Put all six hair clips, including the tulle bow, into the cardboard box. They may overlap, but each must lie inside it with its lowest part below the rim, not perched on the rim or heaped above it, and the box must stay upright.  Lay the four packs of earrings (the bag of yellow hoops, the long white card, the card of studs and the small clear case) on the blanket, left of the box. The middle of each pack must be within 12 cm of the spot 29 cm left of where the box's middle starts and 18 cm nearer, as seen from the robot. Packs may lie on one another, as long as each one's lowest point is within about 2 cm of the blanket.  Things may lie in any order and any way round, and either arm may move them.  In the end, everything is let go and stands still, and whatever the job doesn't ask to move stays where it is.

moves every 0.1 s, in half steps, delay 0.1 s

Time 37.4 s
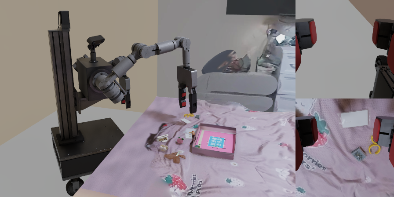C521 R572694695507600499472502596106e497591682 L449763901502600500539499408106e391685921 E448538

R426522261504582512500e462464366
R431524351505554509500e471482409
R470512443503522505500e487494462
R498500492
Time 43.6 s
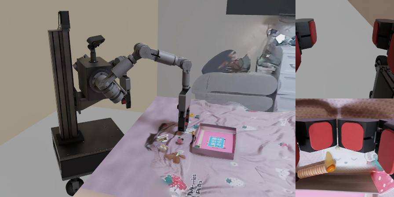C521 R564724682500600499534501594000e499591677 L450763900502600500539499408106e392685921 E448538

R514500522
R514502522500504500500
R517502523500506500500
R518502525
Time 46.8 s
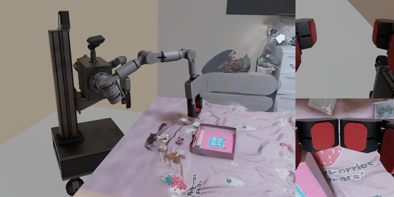C521 R588707712516599504554488583000e505602692 L450763900502600500539499408106e392685921 E448538

R500404500504500491540
R502444499502500495540
R500484500499500498540
R501498502500500500540
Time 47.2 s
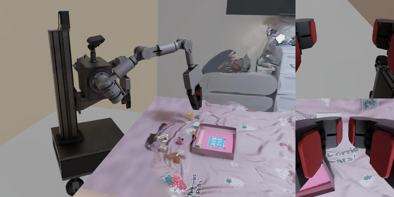C521 R589695712520598505553485583074e501596690 L450763900502600500539499408106e392685921 E448538

R498498501500500500534
R497502499500500500530
R503498501500500500511
hold
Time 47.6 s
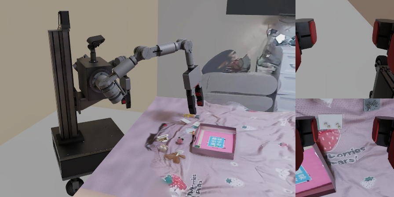C521 R588695712520598505554485583106e501596690 L450763900502600500539499408106e392685921 E448538

hold
hold
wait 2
R496496493e495492496
R488492473500506500500e486482487
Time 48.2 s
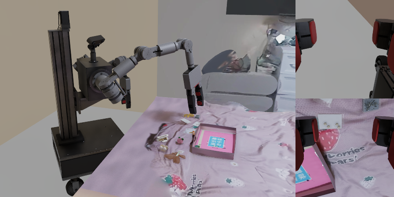C521 R588695712520598505554485583106e500595690 L450763900502600500539499408106e391685921 E448538

R477484444498514501500e476468476
R463476418497522504500e466460466
R448476396497526504500e457454457
R429478386498530505500e443446447
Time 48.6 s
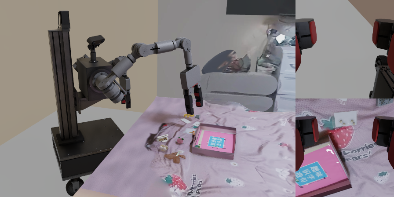C521 R582692700518598502563487577106e495589685 L449763901502600500539499408106e391685921 E448538

R414480383499532507500e436448439
R400490383500532509500e430454435
R388500389500530509500e424458432
R379508403503528510500e418464430
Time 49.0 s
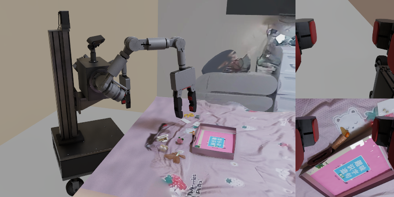C521 R562690675512599497579493560106e481579673 L449763901502600500539499408106e391685921 E448538

R379516419505526509500e420474434
R383522432505524509500e426482437
R394524449505518509500e435490446
R411524463505514509500e447496455
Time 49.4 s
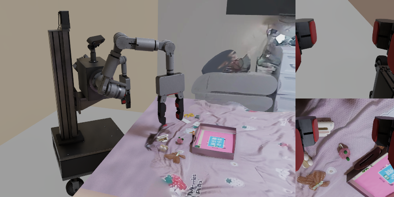C521 R537694658504600498589497545106e466574660 L449763901502600500539499408106e391685921 E448538

R433518476504510507500e462498466
R461510486502506504500e475500479
R486504494e489500492
hold
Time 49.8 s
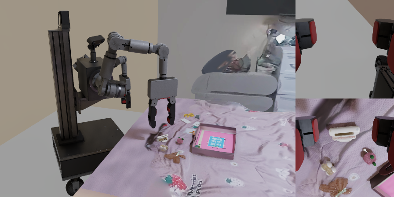C521 R525698653500600500592501538106e458574653 L450763900502600500539499408106e391685921 E448538

hold
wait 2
R502508495500496500500
R504518486500492500500
R505522484500490500500
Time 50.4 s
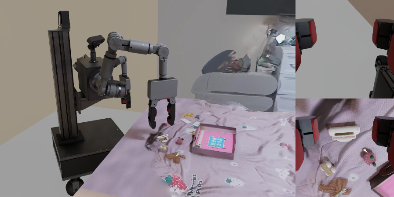C521 R525699652500600500591500541106e459574652 L450763900502600500539499408106e392685921 E448538

R507522483500490500500
R507522483500490500500
R504514491
R502516495500496500500
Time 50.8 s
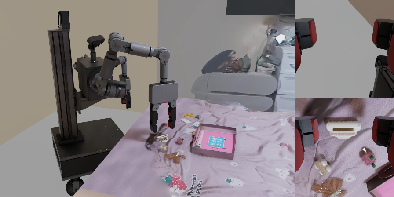C521 R527703649500600500589500546106e460575649 L450763900502600500539499408106e392685921 E448538

R503522492
R502526490500496500500
R503518494
R501518497
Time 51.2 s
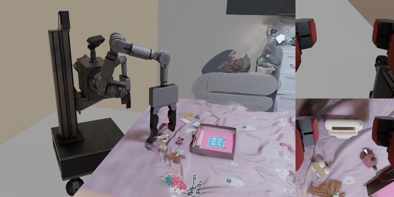C521 R527708648500600500587500549106e462576647 L450763900502600500539499408106e392685921 E448538

R501524497
R501526497
R500526500
R500528500
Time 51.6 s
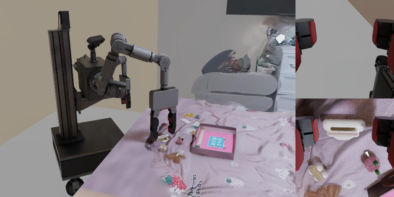C521 R527713647500600500587500549106e463576647 L450763900502600500539499408106e392685921 E448538

R500526500
R500514500500498500481
R500504500500498500481
R500502500500500500493
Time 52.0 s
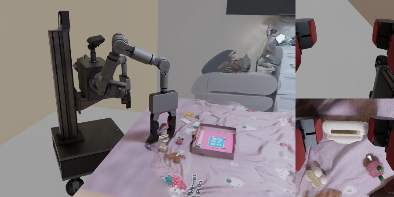C521 R527717647500600500587500549084e465577647 L450763900502600500539499408106e392685921 E448538

hold
R500500500500500500460
R500498500500500500460
R500498500500500500460
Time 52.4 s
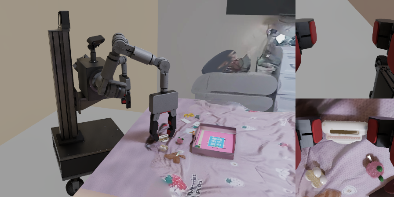C521 R527717647500600500587500549063e465577647 L450763900502600500539499408106e392685921 E448538

R500500500500500500460
R502500499500500500460
R500498500500500500460
R500498500500500500460
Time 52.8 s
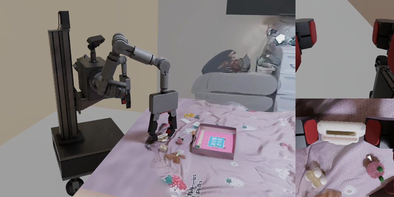C521 R527717647500600500587500549058e465577647 L450763900502600500539499408106e392685921 E448538

R500472500
R500446500
R502436499
R503436501
R498436501
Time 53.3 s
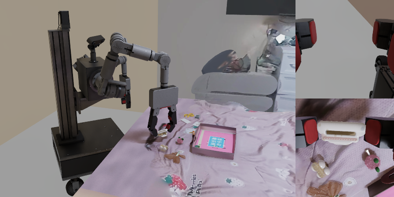C521 R527706647499600500587501549058e462576647 L450763900502600500539499408106e392685921 E448538

R498436501
R500462500
R500488500
hold
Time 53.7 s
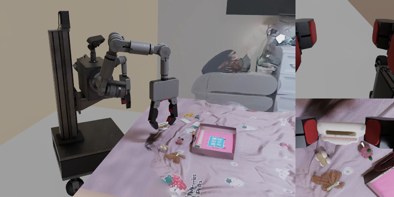C521 R528697647501600500587500549058e460575648 L450763900502600500539499408106e392685921 E448538

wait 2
R509498500499498498490e502498504
R536496504500492496490e517500507
R572494507498486492490e538504512
R605492510498480488490e557508518
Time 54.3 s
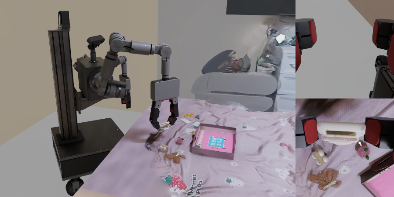C521 R534697648503600499584498554058e464576650 L450763900502600500539499408106e392685921 E448538

R631492512497472486490e571514523
R649494512496468484490e584522526
R660498513495466482490e589532528
R666502510492466481490e591540527
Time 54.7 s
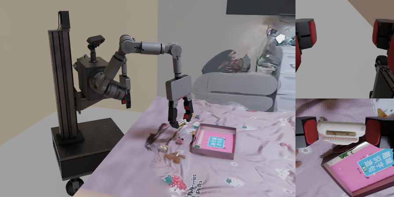C521 R565695650515599499569490572058e480581655 L450763900502600500539499408106e392685921 E448538

R667506507490466481490e591548527
R660510504488466481490e586554525
R647514499489468483490e580558523
R632514494487470484490e569558520
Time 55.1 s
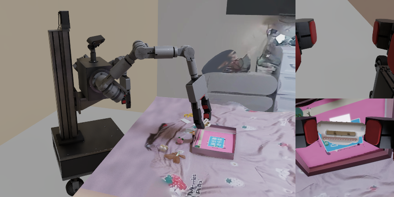C521 R599696652530595497547488588058e496591660 L450763900502600500539499408106e392685921 E448538

R611514491488474486490e556554516
R590512491489480488490e544546511
R564510493491486491490e531536508
R537506494495492496490e519522506
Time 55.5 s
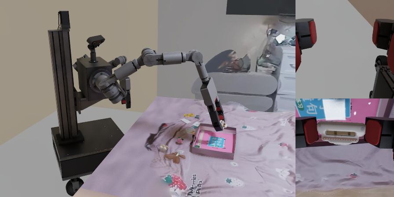C521 R617698651538592495533491594058e506599662 L449763901502600500539499408106e391685921 E448538

R514502497e508508503
hold
hold
hold
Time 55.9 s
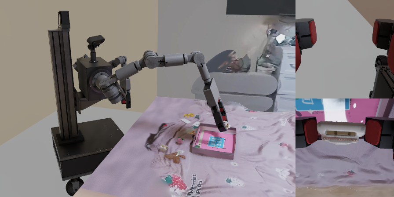C521 R621699650540592495531492595058e509602663 L449763901502600500539499408106e391685921 E448538

hold
R500512500
R498524501
R500528500499500503490
R500516500e510512502
R503516501
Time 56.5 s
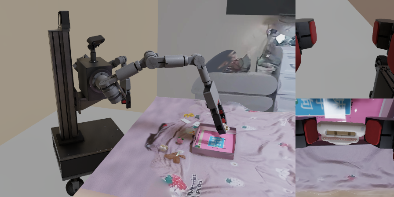C521 R621704650538592494531493595058e509603663 L450763901502600500539499408106e392685921 E448538

R500524500501500502490
R500526500
R500518500
R502518499499500503490
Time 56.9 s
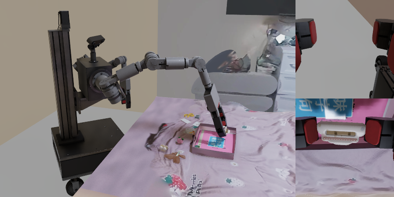C521 R620709650537593495531493595058e511605663 L450763901502600500539499408106e391685921 E448538

R500524500
R500528500
R500516500
R501504502500500500517
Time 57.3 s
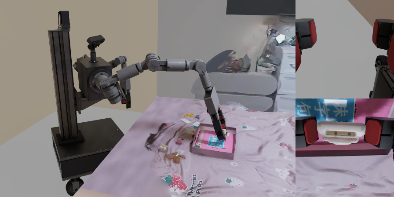C521 R620713650536593494531494595058e512607663 L450763901502600500539499408106e392685921 E448538

R500498500501500502517
R500496500500500500540
R500498500500500500537
R500496500500500500519
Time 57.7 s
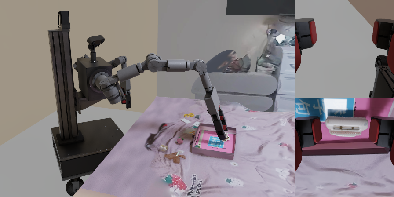C521 R620713650535593495531493595088e512608663 L450763900502600500539499408106e392685921 E448538

R500494500500500500516
R500490500500500500505
R500484500
R500462500501500497500
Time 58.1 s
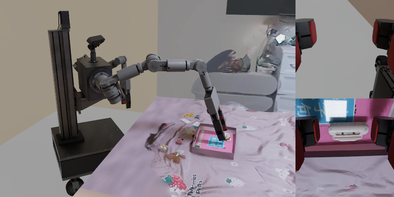C521 R620712650536593495531493595094e511606663 L450763900502600500539499408106e392685921 E448538

R502440499499500494508
R503430501498498492504
R503428501499500494508
R500458500
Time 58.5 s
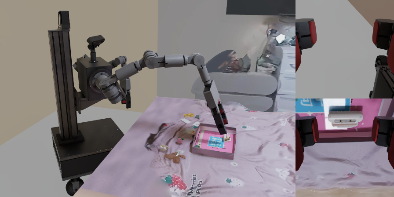C521 R620699650539592495530492595106e508602663 L450763900502600500539499408106e392685921 E448538

R498488501
R503496501
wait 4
R484492474498498501500e489488488
R435478412493498508500e469470462
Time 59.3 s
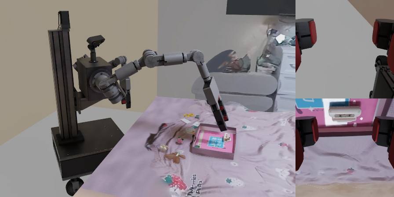C521 R620696650540591495530492595106e506600661 L449763901502600500539499408106e391685921 E448538

R370464343490500519500e445456430
R304468302490498528500e424454402
R254490305496496536500e406460389
R232514344507492539500e403478388
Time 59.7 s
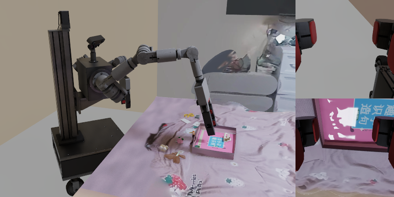C521 R582691613522597489527505596106e493593645 L449763901502600500539499408106e391685921 E448538

R245530396515490537500e409494399
R290534440517490532500e426506419
R372524477512492519500e456508451
R452510494506496506500e481502481
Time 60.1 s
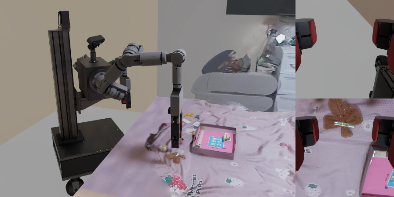C521 R540697596501600498521502598106e478591629 L450763900502600500538499408106e392685921 E448538

R493500499
hold
hold
hold
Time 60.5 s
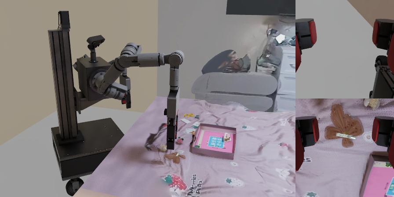C521 R537698596500600500520500598106e476592627 L450763900502600500538499408106e392685921 E448538

hold
R509508500500500500485
R517516498500500500485
R521520498500498500505
R520520499
R514514497
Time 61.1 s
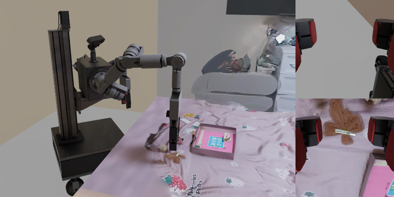C521 R540701596500600500519500598087e479593627 L450763900502600500539499408106e392685921 E448538

R512516498500500500492
R515520499500500500484
R517524498
R512520498500498500514
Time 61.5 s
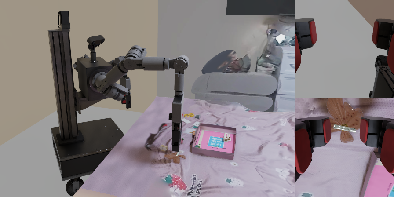C521 R544705596500600500519500598070e482595627 L450763900502600500539499408106e392685921 E448538

R509520500
R507524501
R506520499500500500505
R502522499
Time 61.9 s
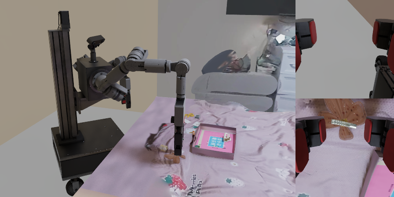C521 R546710596500600500518500598065e484597626 L450763900502600500539499408106e392685921 E448538

R500526500500500500508
R500520500
R499520498
R499526498500502500510
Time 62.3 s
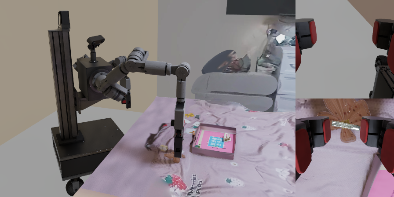C521 R547714596501600500518500598079e484598626 L450763900502600500539499408106e392685921 E448538

R500522500
R500510500500500500485
R500502500500500500493
R500500500
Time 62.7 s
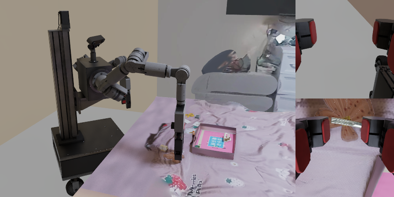C521 R547717596501600500518500598052e484598625 L450763900502600500539499408106e392685921 E448538

hold
R500500500500500500460
R500500500500500500460
R500500500500500500462
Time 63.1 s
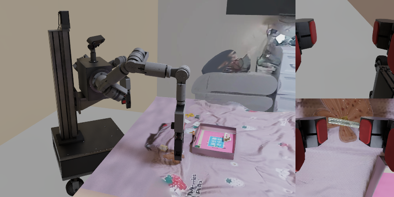C521 R547717596501600500518500598036e484598625 L450763900502600500539499408106e392685921 E448538

R500500500500500500476
R500500500500500500480
R500500500500500500480
R500500500500500500480
R500472500
R500446500
